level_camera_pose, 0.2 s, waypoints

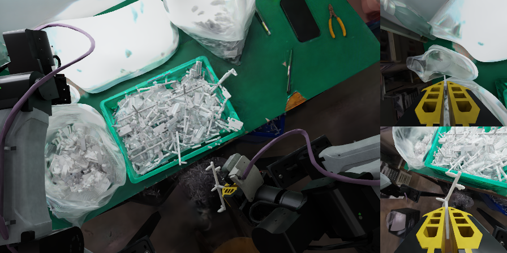R 85 558 -49, -61 78 14, 59 33 73, 4. L -357 564 183, -54 80 26, 84 50 21, 4. Camera 749, 0 99 17, 100 0 0
R521639238439578514559533573004 L411641296446580526584550521004

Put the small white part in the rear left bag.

R529648235451586513565527571000 L401649299439578515578556527000
